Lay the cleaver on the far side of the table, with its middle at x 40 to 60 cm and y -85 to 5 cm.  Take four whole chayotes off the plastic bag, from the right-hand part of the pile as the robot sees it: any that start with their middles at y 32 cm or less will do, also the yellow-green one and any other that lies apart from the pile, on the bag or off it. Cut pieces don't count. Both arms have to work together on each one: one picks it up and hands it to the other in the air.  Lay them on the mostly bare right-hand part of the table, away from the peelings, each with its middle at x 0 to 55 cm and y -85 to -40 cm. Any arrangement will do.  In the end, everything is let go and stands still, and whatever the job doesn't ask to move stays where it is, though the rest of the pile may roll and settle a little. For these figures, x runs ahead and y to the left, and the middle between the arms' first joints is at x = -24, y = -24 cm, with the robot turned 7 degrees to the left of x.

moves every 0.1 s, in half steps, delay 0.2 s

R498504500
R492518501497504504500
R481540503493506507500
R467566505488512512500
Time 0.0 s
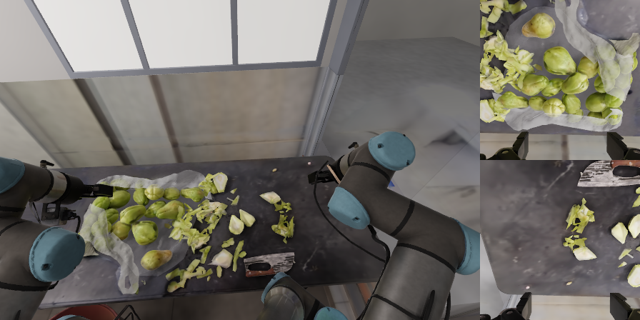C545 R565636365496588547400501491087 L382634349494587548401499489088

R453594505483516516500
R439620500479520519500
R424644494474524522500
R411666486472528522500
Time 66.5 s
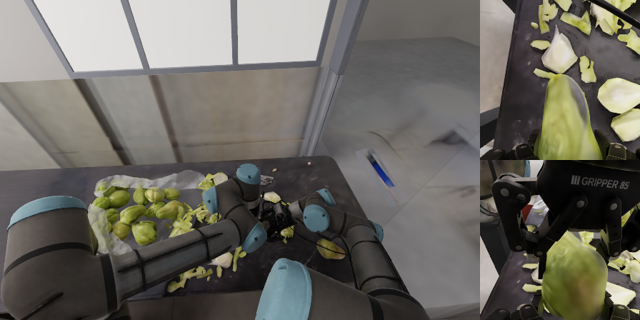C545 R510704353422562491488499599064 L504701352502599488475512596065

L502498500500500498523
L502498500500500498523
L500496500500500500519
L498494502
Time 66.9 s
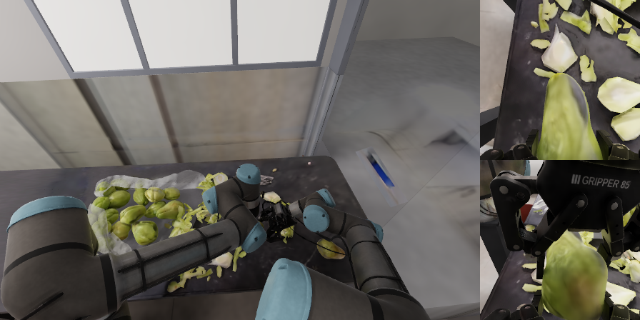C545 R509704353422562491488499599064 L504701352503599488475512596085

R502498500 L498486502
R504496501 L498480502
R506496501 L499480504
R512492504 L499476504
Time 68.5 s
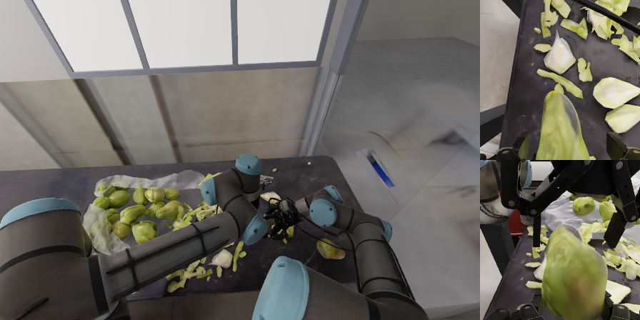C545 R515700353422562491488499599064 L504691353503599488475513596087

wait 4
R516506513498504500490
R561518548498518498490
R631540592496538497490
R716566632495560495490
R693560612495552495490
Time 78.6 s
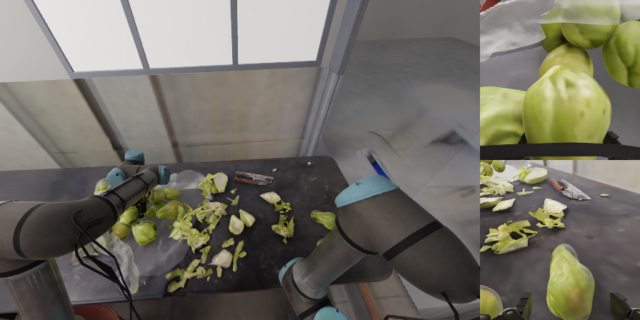C545 R608721375439567542560504580087 L367726384484592463427514567081

R502466500 L510464489
R502466500 L512462490
R500466500 L512462488
R500466500 L512462488
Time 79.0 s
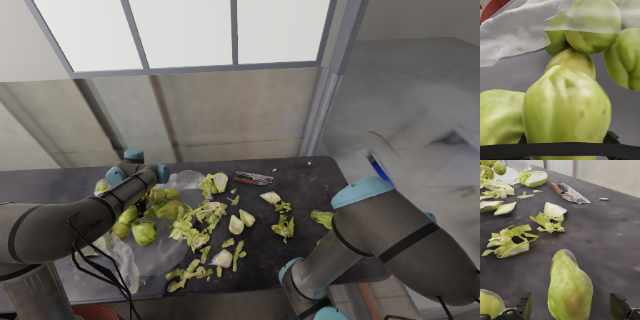C545 R608717375439567542560504580087 L368722383484592463427514567081

R500466500 L512462488
R500466500 L512462488
R502466500 L512462488
R502466500 L512462488
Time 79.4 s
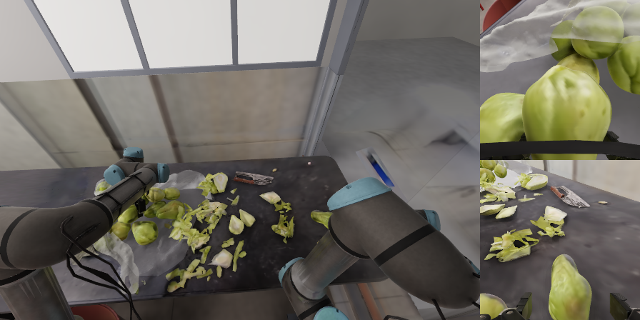C545 R608713375439567542560504580087 L370718381484592463427514567081

R502466500 L512464486
R500466500 L512464486
R500466500 L512464486
R500466500 L512462486
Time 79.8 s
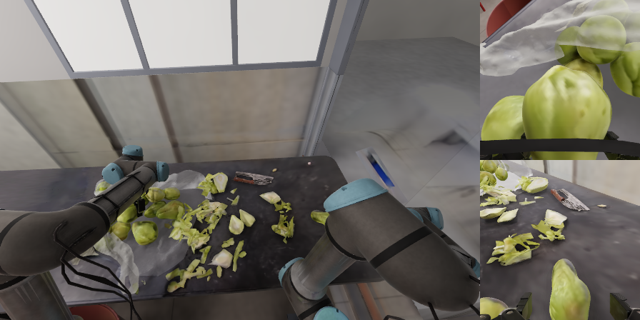C545 R608709375439567542560504580087 L371715380484592463427514567081

R500466500 L512462488
R502466500 L512462488
R502468500 L510462487
R500468500 L510464487
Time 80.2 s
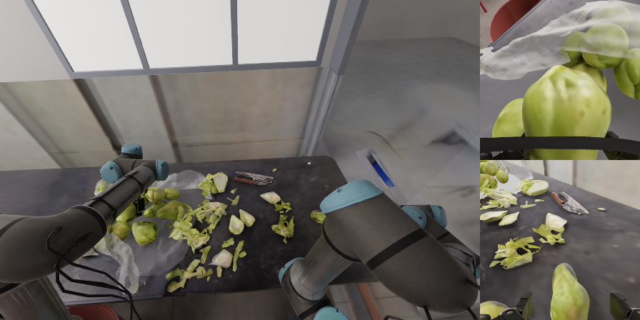C545 R608706375439567542560504580087 L372711378484591463427514567081

R500472500 L509468491
R500478500 L507472493
R500484500 L507480497
R500490500 L504486499
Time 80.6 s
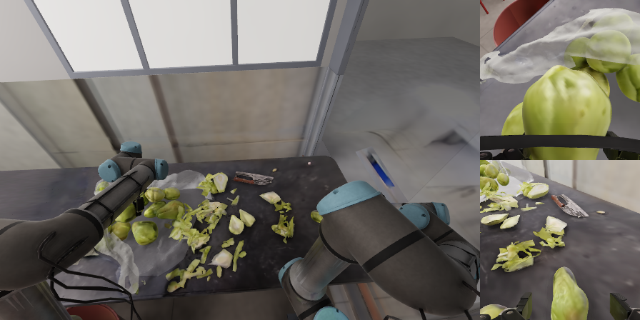C545 R608702375439567542560504580087 L373707376484591463427514567081

R500494500 L504490501
R500496500 L502492500
L502494502
L500494502
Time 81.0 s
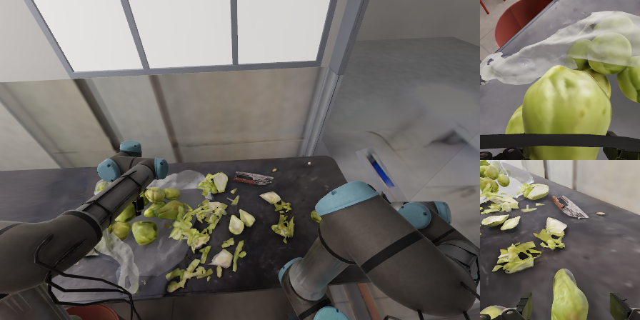C545 R608701375439568542560504580087 L374706376484591463427514567081

L500498502
hold
hold
hold
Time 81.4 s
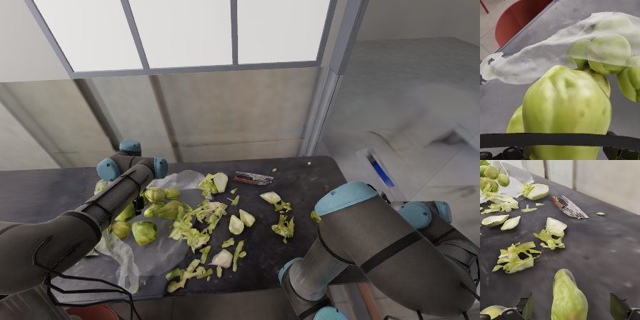C545 R608701375439568542560504580087 L374705377484592464427514567081

hold
L502502500
L511502508502496500490
L524502516504490501490
L540502529506484501490
L558502542510478502490
L577502553512472504490
L595502564515466505490
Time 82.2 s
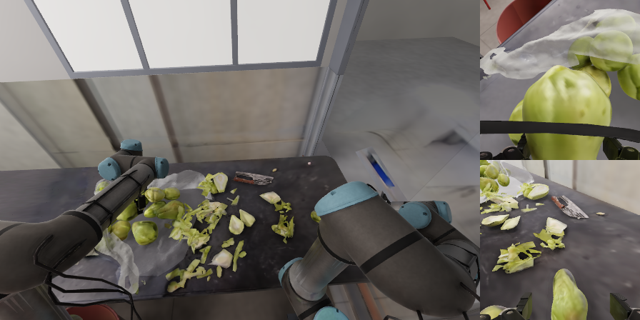C545 R608701375440568542560504580087 L378706380485593465423512563081

L612502571515460505490
L629500577518454503490
L647500582518448503490
L663498585518444501490
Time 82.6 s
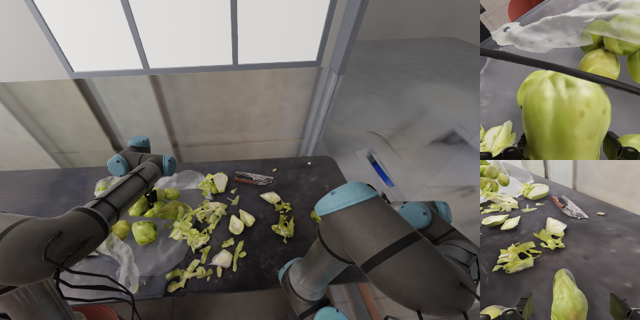C545 R608701375440568542560504580087 L388706387488594469415507553081

L677496583518440499490
L690496581516436499490
L702494577515434496490
L711492572513432494490
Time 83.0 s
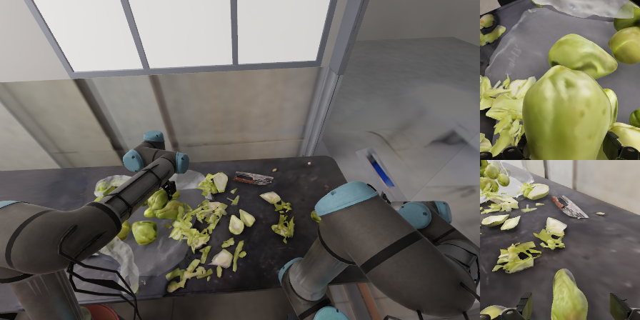C545 R608701375440568542560504580087 L408705397495597474405503532081

L720490566511432494490
L728488559508432491490
L731486549506432491490
L733484539502432488490
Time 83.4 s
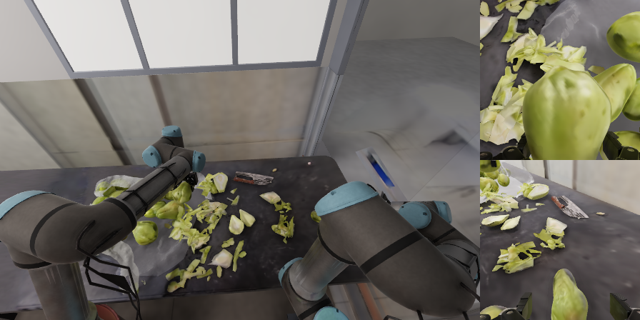C545 R608701375439568542560504580087 L433704405503598480400504504081

L730482529498434488490
L728482518496436487490
L721480509492438487490
L712480502490442488490
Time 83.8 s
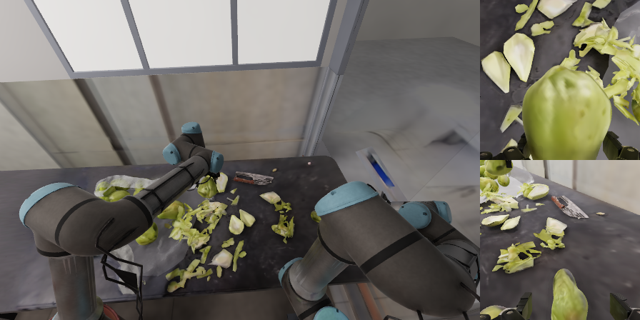C545 R608701375439568542560504580087 L460702410513598483403509476081

L703480494490446488490
L690480488487450490490
L675482483487454490490
L657484481487460490490
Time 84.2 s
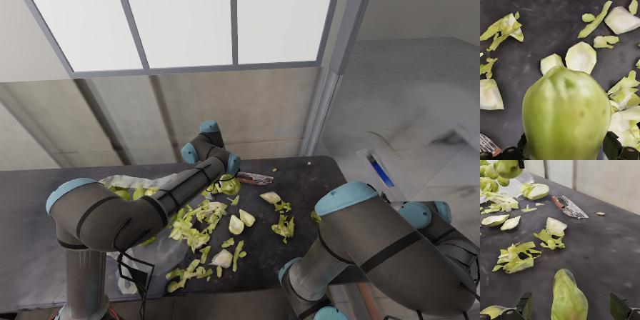C545 R608701375439568542560504580087 L485699411522596484412512454081

L637484479487464492490
L615488480489470492490
L592490482491478494490
L565492486492484497490
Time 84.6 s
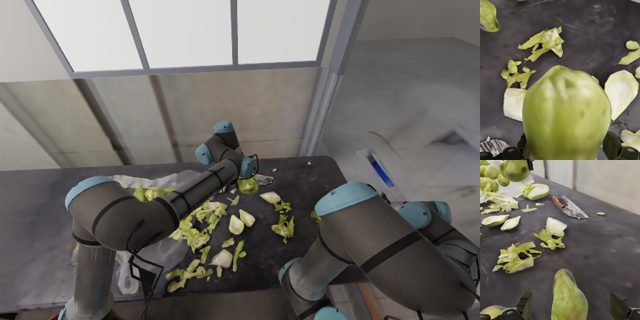C545 R608701375439568542560504580087 L504697409529594483422513439081

L542496491494490497490
L525498494496494499490
L515500496
L508500499
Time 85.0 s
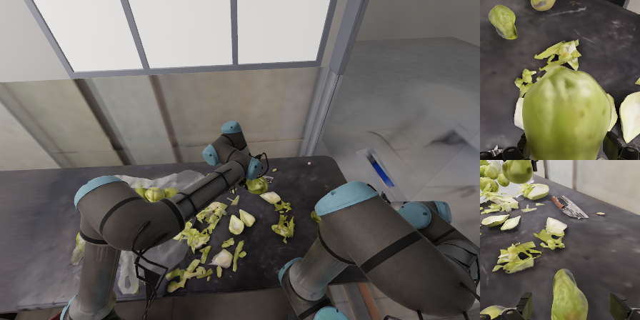C545 R608701375439568542560504580087 L511696407531593482426512434081

L504502499
hold
hold
hold
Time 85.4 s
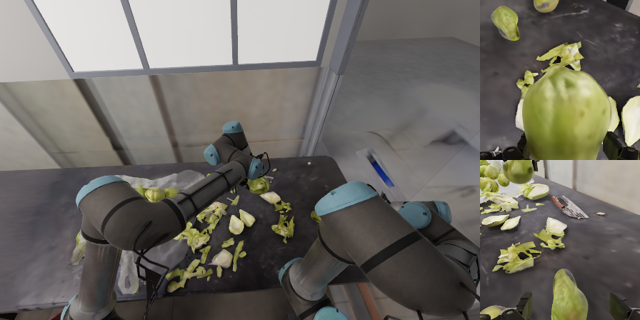C545 R608701375439568542560504580087 L512697407531593482427512433081

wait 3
R498498502
R489496508493500503500
R474494520489500506500
R458488534480500509500
R438484547472500512500
R418480558463500514500
R398476567457500517500
R377474573451502516500
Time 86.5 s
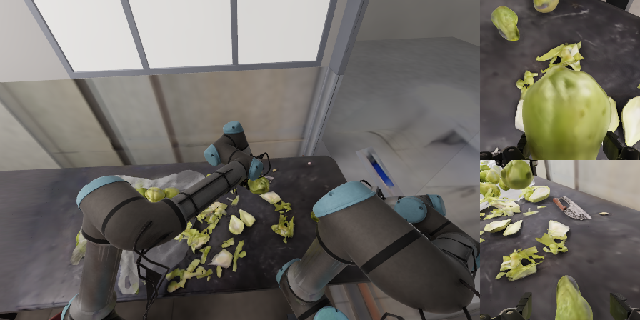C545 R601699380436569534559516579087 L512697407531593482427512433081

R358470578445502515500
R342468578439502513500
R326466575436502510500
R315466570432502505500
